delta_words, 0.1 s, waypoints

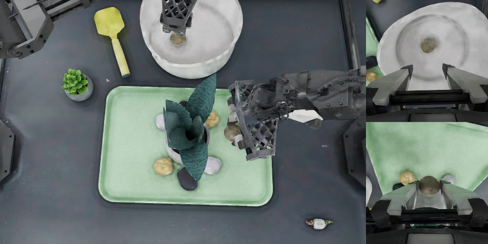R 115 721 189, -25 97 -6, 19 -1 -98, 38. L 6 673 433, 0 100 1, 17 -1 99, 54. Camera 791, 1 96 28, 100 -1 0

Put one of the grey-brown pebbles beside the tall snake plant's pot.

R down 5 near 8 tipaway 0 close 18 L right 1 down 4 away 4 cw 1 open 1
